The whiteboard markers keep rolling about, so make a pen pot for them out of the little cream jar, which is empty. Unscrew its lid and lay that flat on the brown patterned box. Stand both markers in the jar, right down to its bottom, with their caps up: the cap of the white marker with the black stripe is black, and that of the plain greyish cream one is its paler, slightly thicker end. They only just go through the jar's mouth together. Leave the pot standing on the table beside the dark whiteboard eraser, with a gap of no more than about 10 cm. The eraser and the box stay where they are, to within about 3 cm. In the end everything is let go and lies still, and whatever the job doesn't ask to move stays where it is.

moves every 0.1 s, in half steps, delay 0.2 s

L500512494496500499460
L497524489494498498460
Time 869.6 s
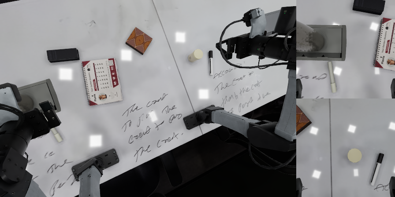C577 R598622307480586547593502536098 L443621244480588543592501540098

L495554474487496496472
L492574460483496495490
L486598444479492494495
L483612435476492495500
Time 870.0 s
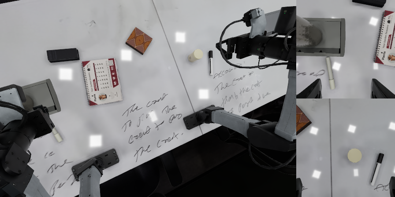C577 R598622307480586547593502536098 L444630241484592535591500541050

L481624433474492495500
L481626434473492492500
L478626438475492493500
L476626437475492491500
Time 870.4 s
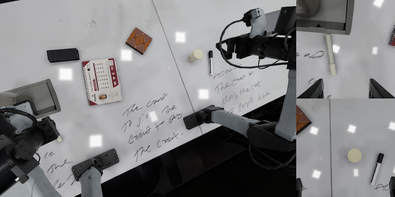C577 R598622307480586547593502536098 L443652229491598518589500546050

L476616444477492492500
L478604452479494492500
L479574469487496496500
L483550479490498497500
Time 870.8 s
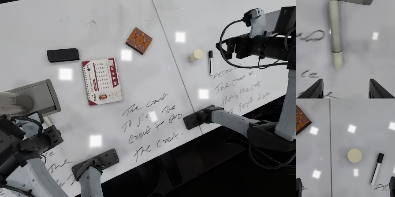C577 R598622307480586547593502536098 L441670220497600504586500551050

L487524488
L494512492
L500504494
L503504490
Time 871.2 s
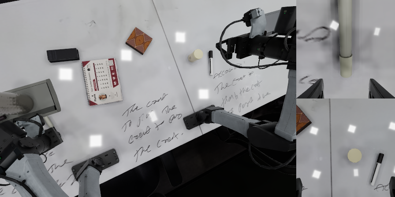C577 R598622307480586547593502536098 L438678217498600500585501553050

L505504491
L505504489
L505504491
L504502493
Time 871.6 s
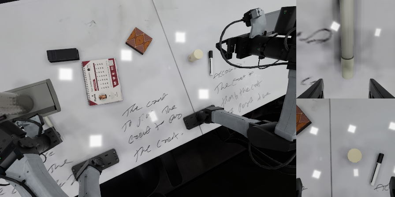C577 R598622307480586547593502536098 L438679217498600500585502553050

L505502495
L505500495
L505500497
L503500497
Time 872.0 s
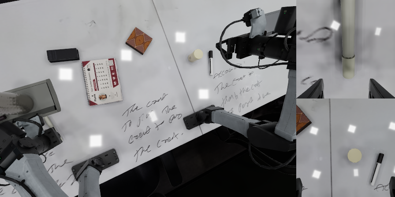C577 R598622307480586547593502536098 L438679217498600500585502553050

hold
hold
hold
hold
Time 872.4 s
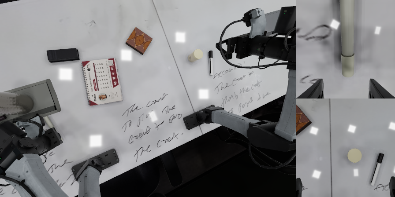C577 R598622307480586547593502536098 L438679216499600499585501553050

L500508500502500501491
L500514500502500501491
L502532501502500501495
L497542503
L495552505
L492554508505500505500
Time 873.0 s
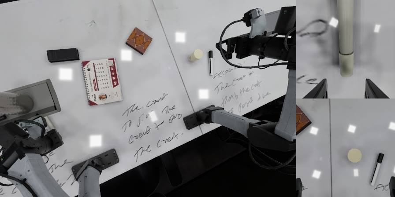C577 R598622307480586547593502536098 L440683214501600497585500553042

L487542511506500508500
L484530514508500508500
L481514515508500508500
L484506514506500508500
